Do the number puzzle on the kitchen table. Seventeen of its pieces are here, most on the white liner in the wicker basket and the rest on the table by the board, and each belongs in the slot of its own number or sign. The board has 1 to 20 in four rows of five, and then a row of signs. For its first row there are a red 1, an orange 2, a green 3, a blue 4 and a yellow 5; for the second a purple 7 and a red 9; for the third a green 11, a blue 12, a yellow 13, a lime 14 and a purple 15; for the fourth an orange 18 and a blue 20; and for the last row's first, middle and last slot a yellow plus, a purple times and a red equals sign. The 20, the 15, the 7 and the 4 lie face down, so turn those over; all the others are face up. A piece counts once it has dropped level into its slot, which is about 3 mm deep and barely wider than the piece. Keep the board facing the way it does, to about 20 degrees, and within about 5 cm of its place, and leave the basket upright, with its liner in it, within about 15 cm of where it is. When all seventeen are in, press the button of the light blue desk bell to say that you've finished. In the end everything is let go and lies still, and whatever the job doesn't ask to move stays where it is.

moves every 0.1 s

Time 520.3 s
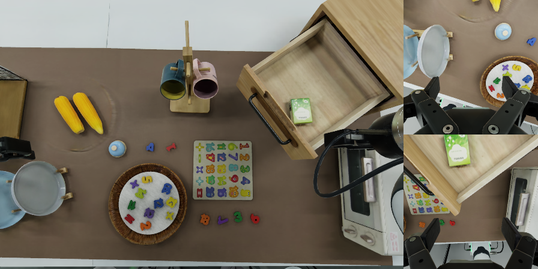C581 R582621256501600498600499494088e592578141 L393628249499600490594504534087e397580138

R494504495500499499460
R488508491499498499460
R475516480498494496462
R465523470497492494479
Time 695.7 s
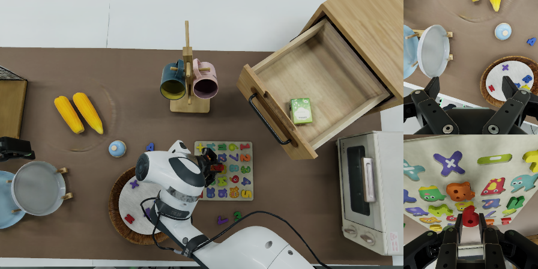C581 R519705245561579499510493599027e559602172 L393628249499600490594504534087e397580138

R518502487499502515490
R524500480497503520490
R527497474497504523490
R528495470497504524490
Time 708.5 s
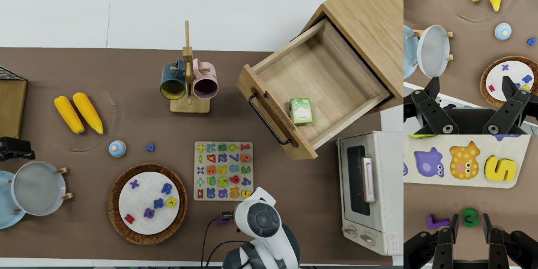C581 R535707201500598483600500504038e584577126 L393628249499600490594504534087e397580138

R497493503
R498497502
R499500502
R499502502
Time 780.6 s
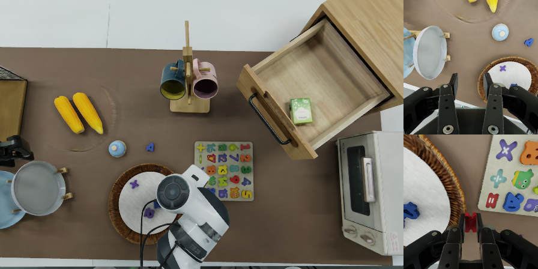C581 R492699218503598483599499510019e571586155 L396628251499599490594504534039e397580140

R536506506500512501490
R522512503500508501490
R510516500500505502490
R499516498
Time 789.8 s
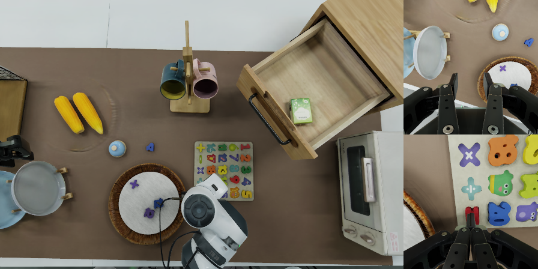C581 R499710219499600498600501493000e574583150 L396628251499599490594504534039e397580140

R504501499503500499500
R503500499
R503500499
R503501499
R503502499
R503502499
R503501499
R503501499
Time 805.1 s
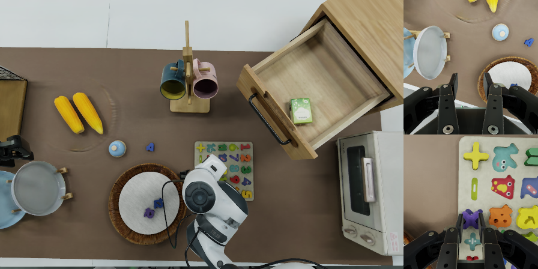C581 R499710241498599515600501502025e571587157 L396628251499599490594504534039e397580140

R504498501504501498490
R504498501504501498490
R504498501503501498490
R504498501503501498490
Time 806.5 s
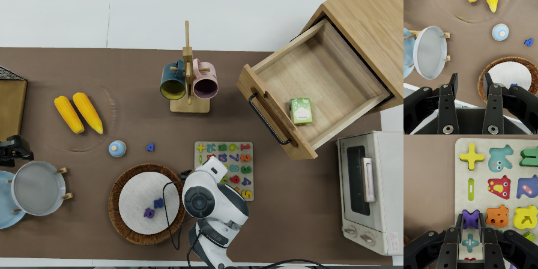C581 R500710241500598518600500501025e571586156 L396628251499599490594504534039e397580140

hold
hold
hold
hold
R499501501
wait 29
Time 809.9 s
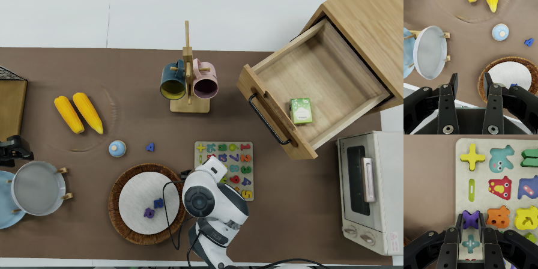C581 R500710241500598518600500501025e571587156 L396628251499599490594504534039e397580140

R500500500500500499514
R500500500500500499509
R500500500500500499509
hold
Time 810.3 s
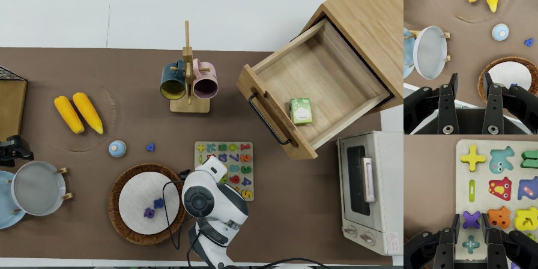C581 R500710242500598518600500501034e571587156 L396628251499599490594504534039e397580140

hold
hold
hold
hold
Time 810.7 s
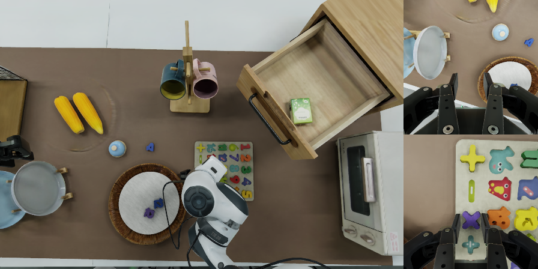C581 R500711242500598518600499501034e571587157 L396628251499599490594504534039e397580140

hold
hold
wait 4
R501497500
R501494500
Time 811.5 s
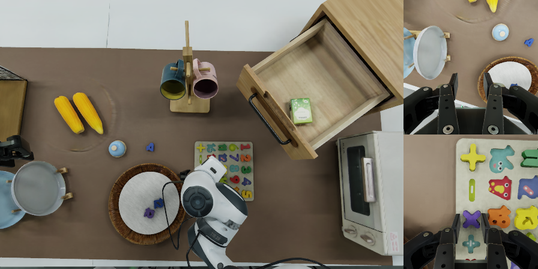C581 R500710241501598518600499501034e571587156 L396628251499599490594504534039e397580140

R501492500499500500500
R501490499
R501489498496500501500
R501490497494500501500
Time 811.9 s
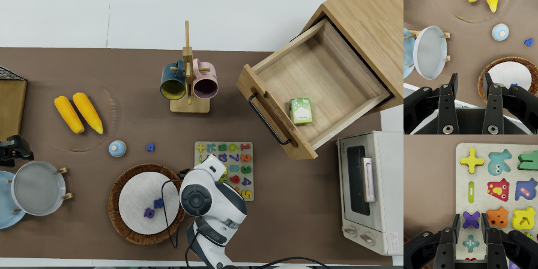C581 R500709242502599517600498500034e571587156 L396628251499599490594504534039e397580140

R501491496491499502500
R500494496490499502500
R499497496489498502466
R498500496489498503466
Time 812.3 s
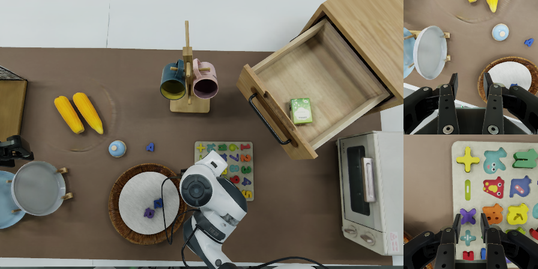C581 R501707242503599510600497500024e571587157 L396628251499599490594504534039e397580140

R496504497490498503468
R495506498491499503485
R495506498493499503500
R494506498494499504500
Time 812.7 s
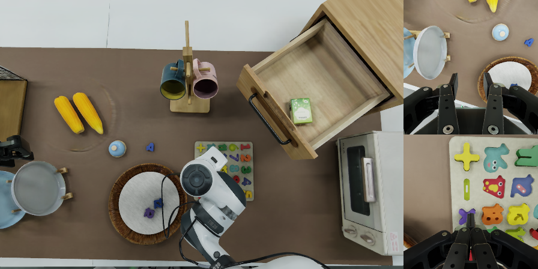C581 R502708242503600504600497500000e570588159 L396628251499599490594504534039e397580140

R495505497495499504500
R496504497496499503500
R496503497497498503500
R496503497497498503500
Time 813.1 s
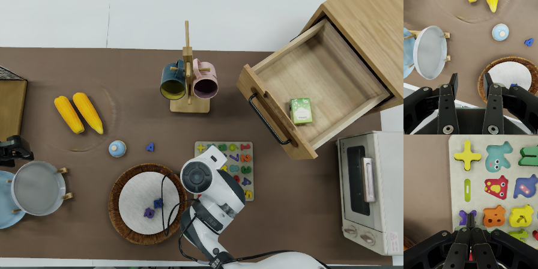C581 R501710242503600503600497500000e570589161 L396628251499599490594504534039e397580140

R496503497497499503500
R496503498497499503500
R496502498497499503500
R496502498497499503500
R496502497497499503500
R496502497497499503500
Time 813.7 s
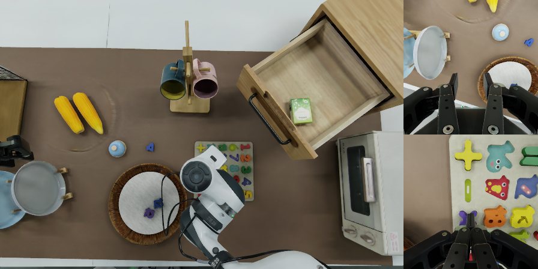C581 R501710242503600502600497500000e570589161 L396628251499599490594504534039e397580140

R496502497497499503500
R497502497498499503500
R498502498
R498502498
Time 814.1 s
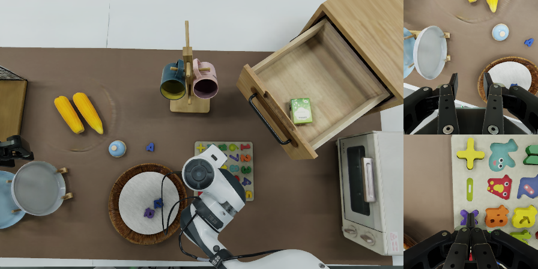C581 R501710241501600500600499501000e570589161 L396628251499599490594504534039e397580140

R499502499
R499502499
hold
hold
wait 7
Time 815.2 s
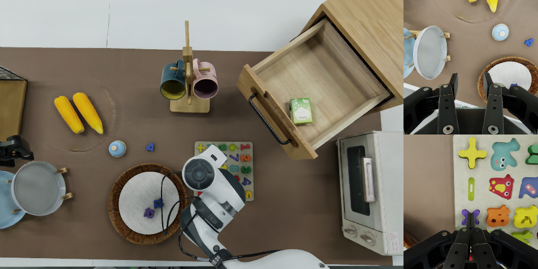C581 R500710241500600500600500501000e571589161 L396628251499599490594504534039e397580140

hold
R501502499
R501493499500500500540
R501484499500500500540
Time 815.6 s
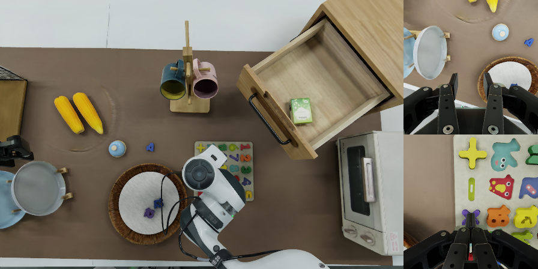C581 R500710241500600500600500501009e571589161 L396628251499599490594504534039e397580140

R492467492498499500540
R485450486497498499532
R468446472495496498519
R455449460493495497506
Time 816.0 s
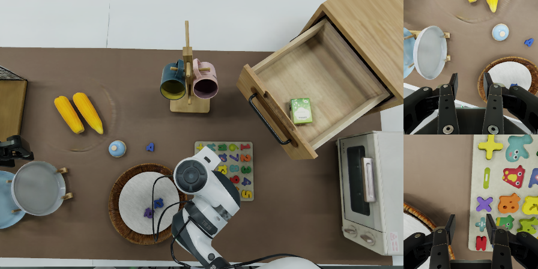C581 R492702236498600497600502504048e570589160 L396628251499599490594504534039e397580140

R448464454492494497500
R447479454492495496500
R452493461492496496500
R456502468493498496500
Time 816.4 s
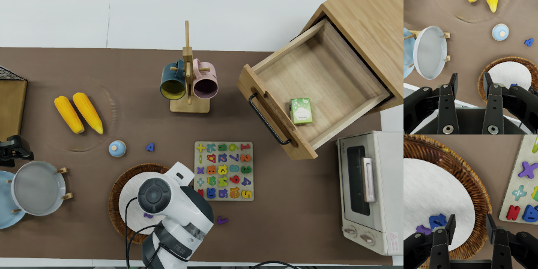C581 R475698221499599489599502511048e565590159 L396628251499599490594504534039e397580140

R462506476494499497500
R467506481495500497500
R474503485496500497500
R478499488497501497500
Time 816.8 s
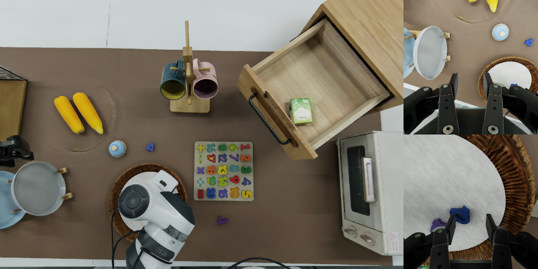C581 R465703214500599484599503514048e559595162 L396628251499599490594504534039e397580140

R485495492498501497500
R490492496499502497500
R495490499499502497500
R499489501500502496500
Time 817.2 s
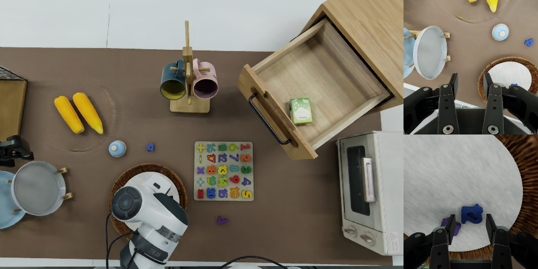C581 R461705211499599483599503515048e557597163 L396628251499599490594504534039e397580140

R501488502500502496500
R502488502500502496500
R503488503500502497500
R503489503500502497500
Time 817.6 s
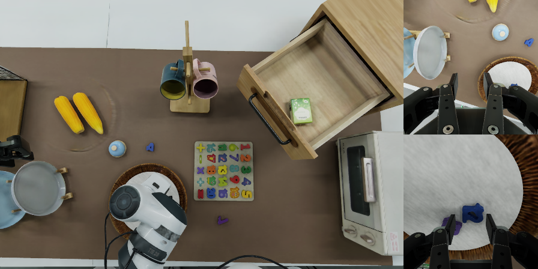C581 R461704211500598482599503514048e556597163 L396628251499599490594504534039e397580140

R503490502501502497500
R503494502
R503497502
R503499502
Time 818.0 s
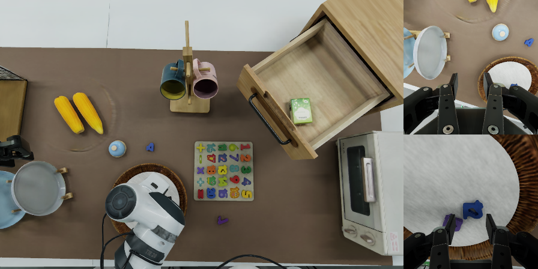C581 R460702211501598482599501512048e556597163 L396628251499599490594504534039e397580140

R503500502
R503500502
R503500502
R502500501
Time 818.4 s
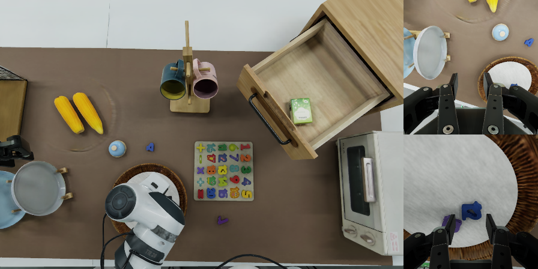C581 R461702212502598483599500512048e556597163 L396628251499599490594504534039e397580140

hold
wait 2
R501504499
R501508499
R501510499
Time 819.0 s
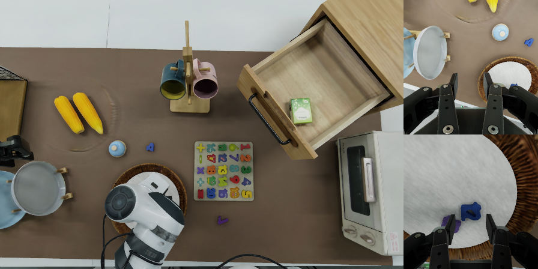C581 R461702212502599483599500513048e556597163 L396628251499599490594504534039e397580140

R501513500
R499514500
R498515501
R496515501
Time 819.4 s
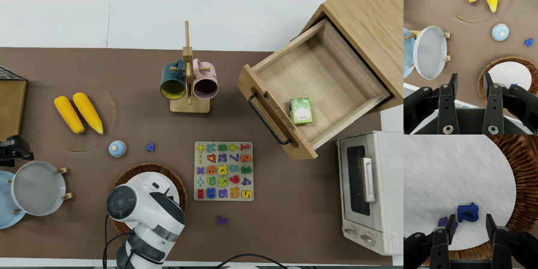C581 R462704212504598483599499513048e556598163 L396628251499599490594504534039e397580140

R496515501
R495513501
R495512502
R495510502
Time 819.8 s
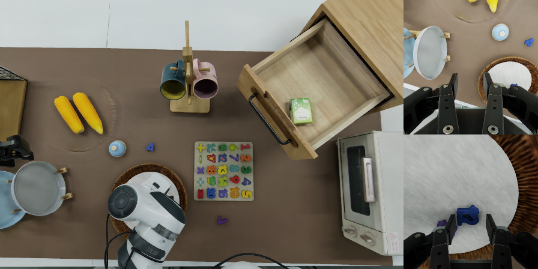C581 R462706212504598483599498513048e555598163 L396628251499599490594504534039e397580140

R495509502
R495508502
R495508501
R497507501
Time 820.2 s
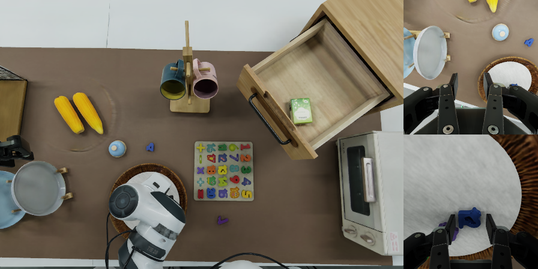C581 R462707212503599483599499513048e555598164 L396628251499599490594504534039e397580140

R498505500
R499502500
hold
hold
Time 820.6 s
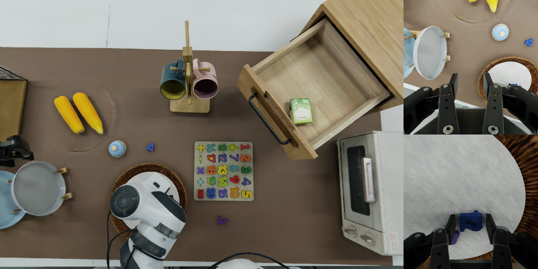C581 R461708212502599483599500513048e555599164 L396628251499599490594504534039e397580140

hold
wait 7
R501499500500500500460
R501499500500500500460
R501499500500500500460
